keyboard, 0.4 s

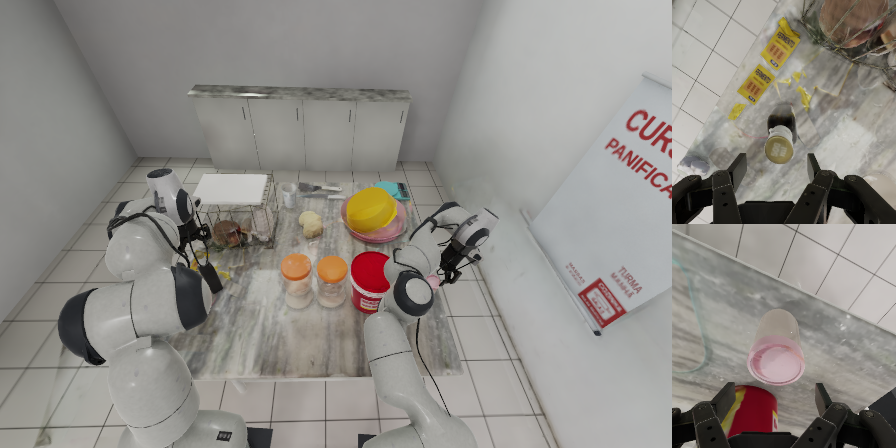R 446 995 663, -37 91 -19, 44 -1 -90, 85. L -497 850 666, 0 100 -1, 80 1 60, 68. Camera 1129, 3 72 70, 100 -3 0

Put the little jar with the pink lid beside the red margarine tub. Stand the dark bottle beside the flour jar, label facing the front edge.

-
